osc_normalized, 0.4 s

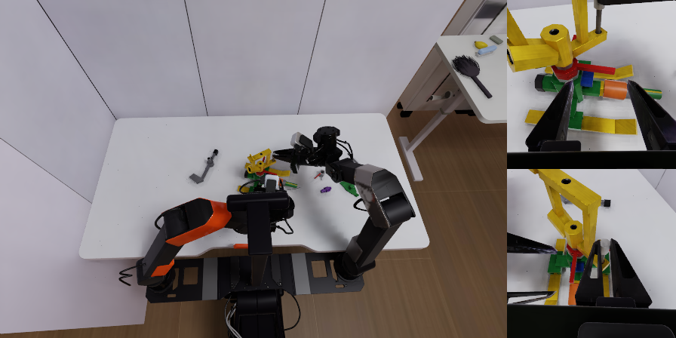R 338 -85 153, 31 89 -32, 95 -33 1, 10. L 267 -66 98, 91 -17 -37, -18 -98 0, 59. Camera -144 24 921, 49 -3 -87, -5 -100 1

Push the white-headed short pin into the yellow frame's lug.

[0.000, 0.000, 0.002, 0.000, 0.000, 0.000, 1.00, 0.000, 0.000, 0.000, 0.000, 0.000, 0.000, -0.29]
